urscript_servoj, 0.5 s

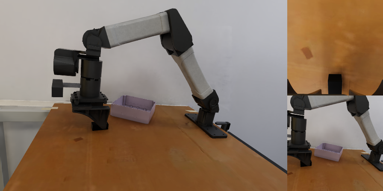R joints 3 133 111 -67 0 -7, 410 18 26, 2 0 -100, 17 -99 0, 54. Camera 449 517 271, -30 -91 -28, -95 27 14
servoj([0.0567, 2.3242, 1.9370, -1.1693, 0.0008, -0.1145])
rq_move(70)

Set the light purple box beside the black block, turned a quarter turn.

servoj([0.0487, 2.3239, 2.0230, -1.2889, 0.0010, -0.1259])
rq_move(76)
